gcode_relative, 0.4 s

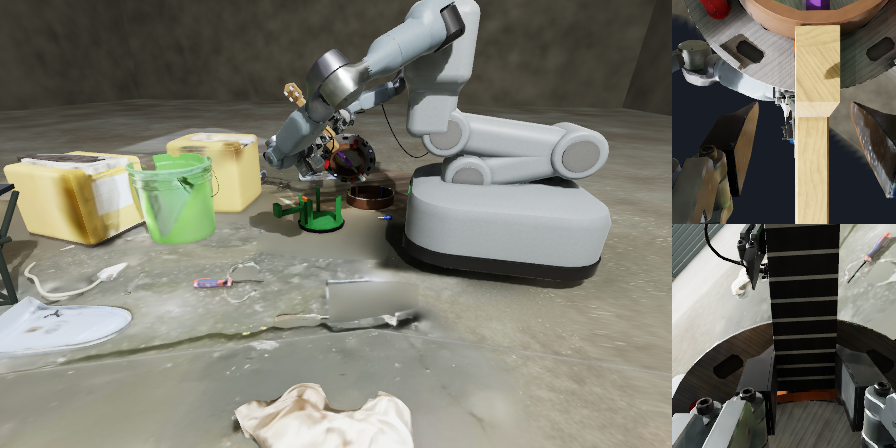R 362 -126 362, -3 95 -31, 79 -17 -60, 31. L 370 -26 363, -24 -97 -2, 79 -18 -59, 53. Camera 43 1275 603, 20 -89 -40, -98 -22 0

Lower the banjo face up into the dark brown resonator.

T1 G91 G1 X0.0 Y0.0 Z0.0 A0.0 B0.0 C0.0 S0.0
T2 G91 G1 X1.0 Y6.0 Z-0.1 A0.0 B0.0 C0.0 S53.8
